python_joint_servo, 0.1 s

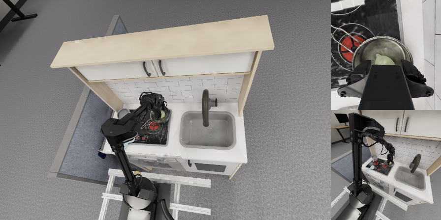R joints -4 28 10 16 51 -93, 357 3 27, 3 14 -99, 99 -15 1, 50. Camera 5 -251 746, 44 28 -85, 15 -96 -24
arm.servo_j([-0.068, 0.493, 0.182, 0.281, 0.892, -1.618])
arm.gripper.move(0.050)

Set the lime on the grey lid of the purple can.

arm.servo_j([-0.063, 0.499, 0.188, 0.281, 0.888, -1.616])
arm.gripper.move(0.037)
